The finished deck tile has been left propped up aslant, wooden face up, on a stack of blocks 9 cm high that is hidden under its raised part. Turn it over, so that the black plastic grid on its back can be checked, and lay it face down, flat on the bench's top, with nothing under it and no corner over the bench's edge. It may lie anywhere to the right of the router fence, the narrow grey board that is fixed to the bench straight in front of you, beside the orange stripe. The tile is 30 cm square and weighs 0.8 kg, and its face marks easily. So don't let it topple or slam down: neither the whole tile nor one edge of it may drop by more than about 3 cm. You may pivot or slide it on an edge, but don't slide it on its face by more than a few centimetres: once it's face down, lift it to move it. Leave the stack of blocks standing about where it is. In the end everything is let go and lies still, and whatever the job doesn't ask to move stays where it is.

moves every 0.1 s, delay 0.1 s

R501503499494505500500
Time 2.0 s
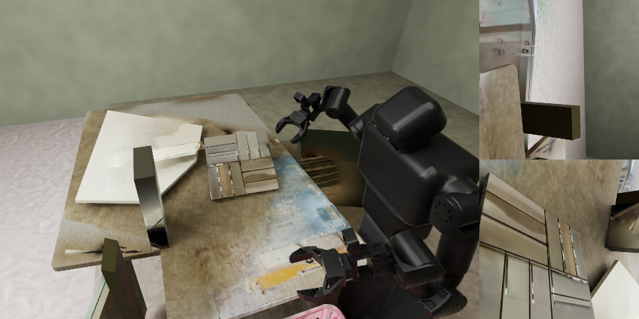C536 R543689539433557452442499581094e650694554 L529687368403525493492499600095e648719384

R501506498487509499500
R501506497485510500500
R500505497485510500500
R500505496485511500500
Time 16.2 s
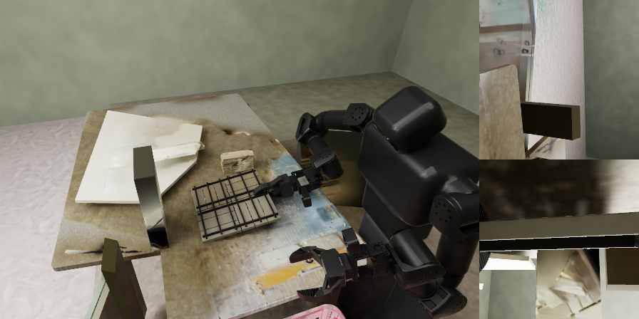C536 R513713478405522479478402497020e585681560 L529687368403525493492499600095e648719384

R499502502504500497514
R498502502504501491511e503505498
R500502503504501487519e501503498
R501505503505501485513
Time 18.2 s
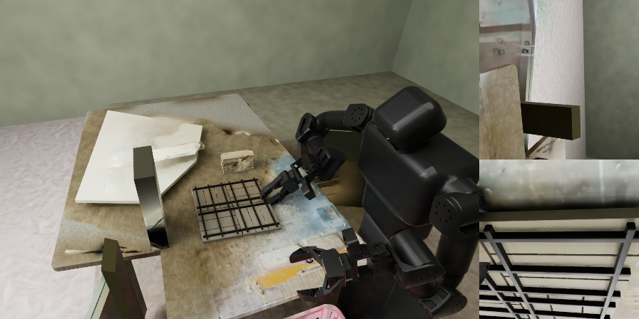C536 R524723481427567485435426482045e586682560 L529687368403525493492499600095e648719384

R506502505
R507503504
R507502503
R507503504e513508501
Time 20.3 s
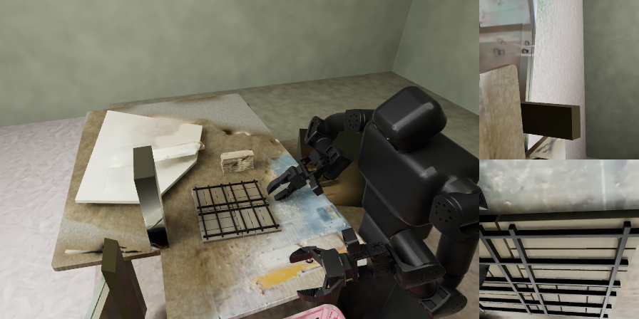C536 R530719484425564486438423484049e598687563 L529687368403525493492499600095e648719384

R504473509499500508526
R504469511498499510539
R503473513497499510527e516480518
R503485508498500505516e514490511
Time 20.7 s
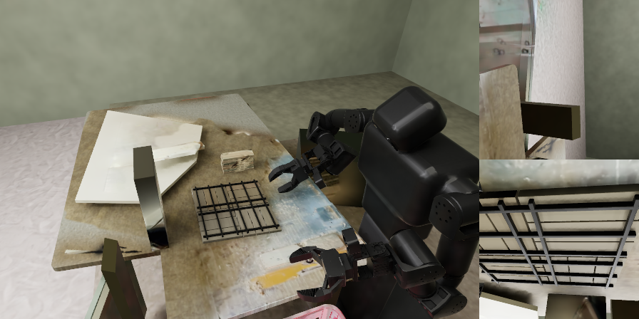C536 R530709488417554484448416486083e600682567 L529687368403525493492499600095e648719384

R502496502499500500506
hold
R500498499
R500498500
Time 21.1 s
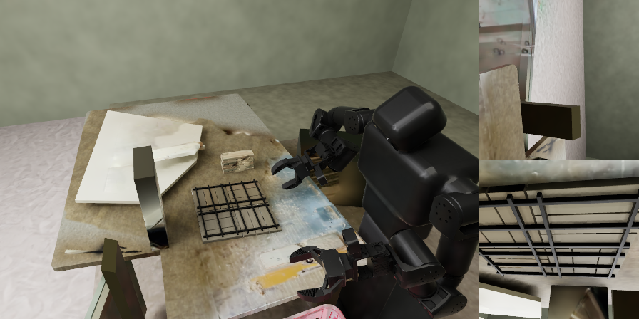C536 R531707489416552483449415487095e603680569 L529687368403525493492499600095e648719384

R499498500
hold
hold
hold
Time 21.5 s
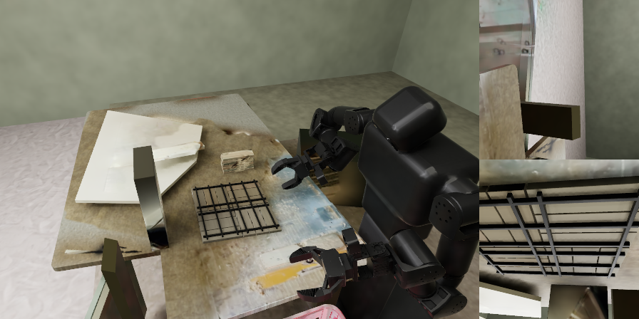C536 R531707489416552483450415487095e603679569 L529687368403525493492499600095e648719384

hold
hold
hold
hold
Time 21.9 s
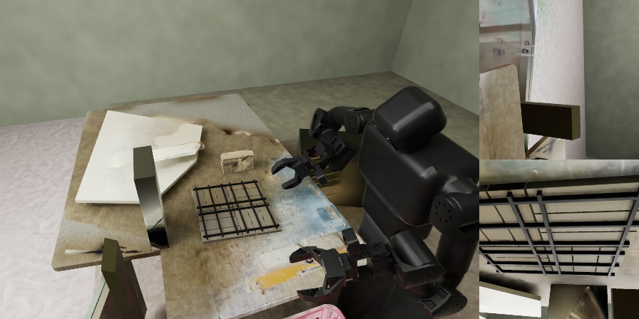C536 R531706489416552483450415487095e603679569 L529687368403525493492499600095e648719384

hold
hold
hold
hold
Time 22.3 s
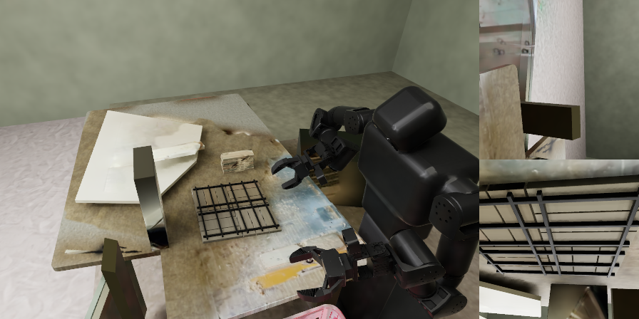C536 R531706489416552483450415487095e602679569 L529687368403525493492499600095e648719384

hold
hold
hold
hold
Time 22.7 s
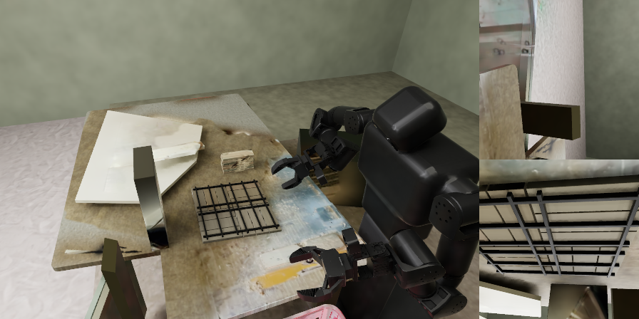C536 R531706489416552483450415487095e602679569 L529687368403525493492499600095e648719384

done
